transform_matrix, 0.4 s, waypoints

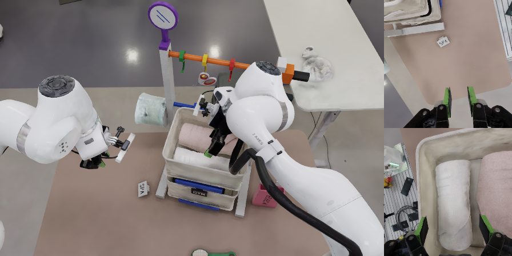R 479 -72 395, -13 40 -91, 94 -24 -24, 84. L 412 255 445, 3 -2 -100, -96 26 -3, 30. Camera 3 -10 1233, 55 0 -84, -1 -100 0
right matrix: 0.315 0.941 -0.126 0.479 0.885 -0.243 0.396 -0.072 0.342 -0.236 -0.909 0.395; gripper: 0.084
left matrix: -0.264 -0.964 0.030 0.412 -0.964 0.264 -0.020 0.255 0.012 -0.034 -0.999 0.445; gripper: 0.030

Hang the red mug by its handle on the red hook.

right matrix: 0.359 0.927 -0.110 0.485 0.873 -0.291 0.392 -0.105 0.332 -0.237 -0.913 0.447; gripper: 0.044
left gripper: 0.029
